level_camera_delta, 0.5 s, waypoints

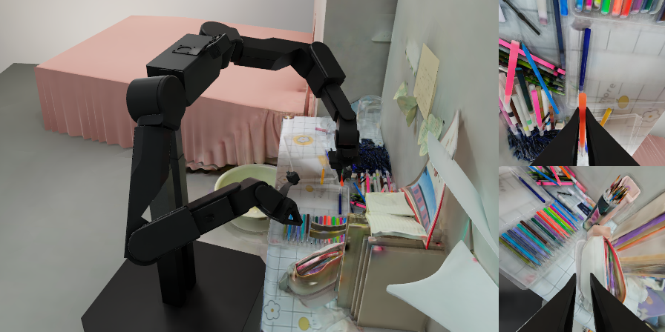R 133 917 1066, 69 72 9, 48 -36 -80, 19. L 314 991 1373, 0 100 0, -100 0 5, 8. Base. Camera 1067, 0 56 83, 100 0 0

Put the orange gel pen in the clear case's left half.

R500497530528505505499 L471501443500509500492
